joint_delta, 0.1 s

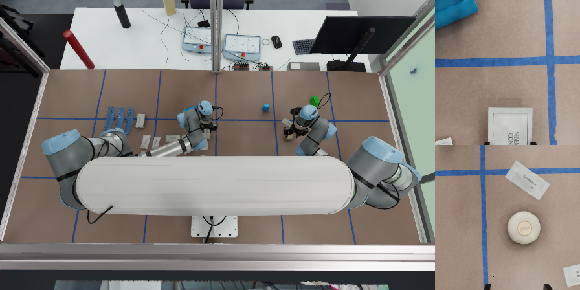R joints 51 -89 115 -83 123 51, 427 -459 140, 0 0 -100, -5 -100 0, 58. L joints -34 -141 -74 -97 -113 -64, 502 50 45, 0 -1 -100, -5 -100 1, 45. Camera -160 4 1564, 35 -1 -94, -1 -100 1

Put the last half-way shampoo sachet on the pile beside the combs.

R500500500500500500499 L439629417475460551479
